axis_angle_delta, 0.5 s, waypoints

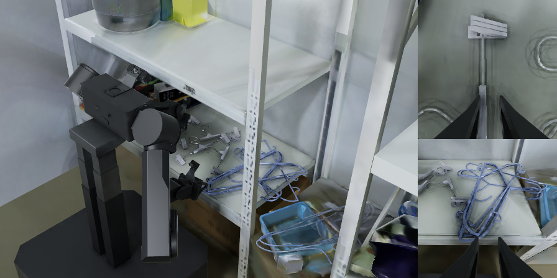R 194 -213 112, 91 2 -41, 2 -100 0, 23. L 470 205 32, 45 10 -89, 24 -97 1, 23. Camera -833 -1286 1410, 57 57 -59, 71 -70 0

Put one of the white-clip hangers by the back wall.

right position: 0.0 0.0 0.0; rotation: 0.49 -0.61 0.62 0.1; gripper: 2.4
left position: 0.1 1.0 -1.7; rotation: 0.72 0.00 0.70 0.5; gripper: 2.4
